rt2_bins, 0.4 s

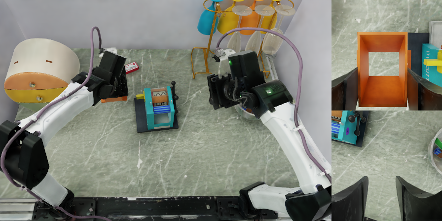R 285 -190 273, 64 25 -73, 37 -93 0, 39. L 379 158 180, 70 7 -71, 10 -99 1, 60. Camera -180 3 960, 52 -4 -85, -2 -100 3

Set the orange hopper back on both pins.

0 128 128 128 128 128 128 142 120 44 151 125 115 130 199
